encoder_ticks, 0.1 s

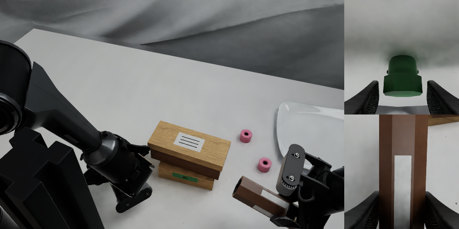R joints 1 78 -35 34 53 -101, 200 -194 116, 6 45 -89, 99 -14 0, 42. L joints -52 113 -42 50 57 29, 232 190 37, 43 55 -71, -79 62 0, 49. Camera -100 -86 616, 66 23 -72, 32 -95 0
2061,2937,1651,2432,2652,895,42,1451,3328,1567,2613,2698,2381,49

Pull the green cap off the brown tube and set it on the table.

2046,2932,1653,2429,2658,893,31,1452,3313,1565,2605,2709,2396,50
